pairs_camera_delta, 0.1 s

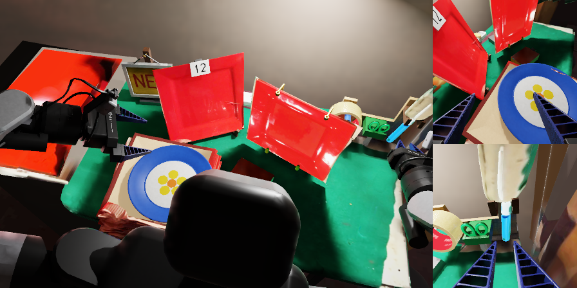R 507 0 875, 24 -59 77, 95 29 -8, 28. L -174 -21 805, 85 9 51, 24 80 -55, 91. Camera 843, 0 -56 -83

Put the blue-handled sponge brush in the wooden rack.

done
